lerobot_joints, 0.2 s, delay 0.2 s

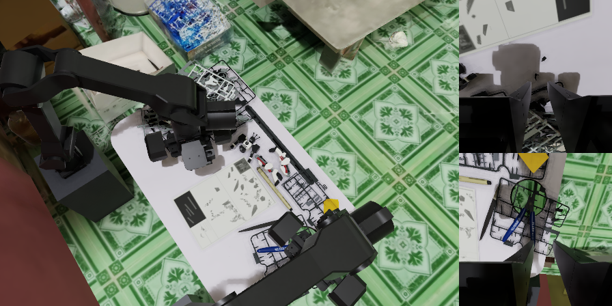R joints -5 98 78 -71 2 -12, 302 -282 109, -1 -3 -100, 12 -99 2, 25. L joints -34 102 70 -59 0 76, 260 80 50, -2 1 -100, -94 33 2, 22. Camera 141 -242 832, 22 31 -92, 81 -59 0
{"right_j1.pos": -5.0, "right_j2.pos": 97.6, "right_j3.pos": 78.3, "right_j4.pos": -71.1, "right_j5.pos": 1.7, "right_j6.pos": -12.1, "right_grip.pos": 29, "left_j1.pos": -33.5, "left_j2.pos": 102.2, "left_j3.pos": 70.2, "left_j4.pos": -58.9, "left_j5.pos": 0.1, "left_j6.pos": 76.2, "left_grip.pos": 26}

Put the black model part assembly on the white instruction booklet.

{"right_j1.pos": -5.0, "right_j2.pos": 97.6, "right_j3.pos": 78.3, "right_j4.pos": -71.1, "right_j5.pos": 1.7, "right_j6.pos": -12.1, "right_grip.pos": 30, "left_j1.pos": -33.9, "left_j2.pos": 104.4, "left_j3.pos": 65.5, "left_j4.pos": -51.4, "left_j5.pos": -0.2, "left_j6.pos": 76.3, "left_grip.pos": 26}
